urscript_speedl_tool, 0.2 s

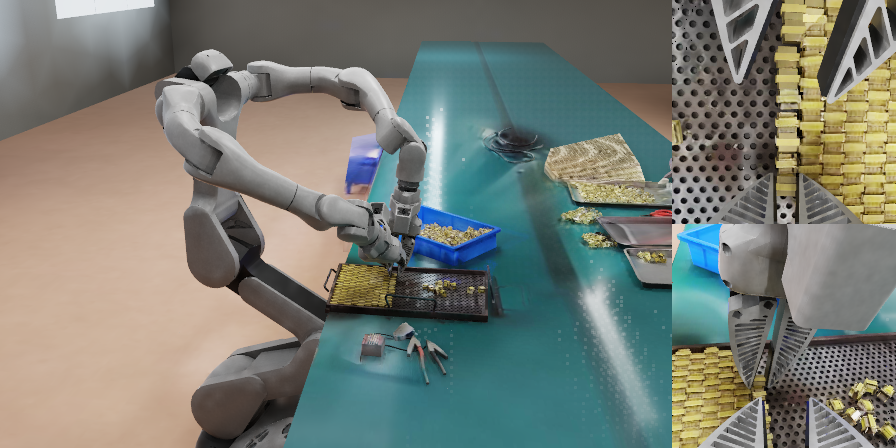R 153 717 1670, 33 61 72, 93 -12 -34, 30. L 161 780 1758, -11 99 1, -98 -11 15, 15. Camera 815, 0 34 94, 100 0 0

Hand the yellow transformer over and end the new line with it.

speedl(in_tool([0.000, 0.000, 0.000, 0.00, 0.00, 0.00]), a=5) # right
rq_move(191) # right
speedl(in_tool([-0.002, -0.001, -0.001, 0.00, 0.00, 0.00]), a=5) # left
rq_move(197) # left
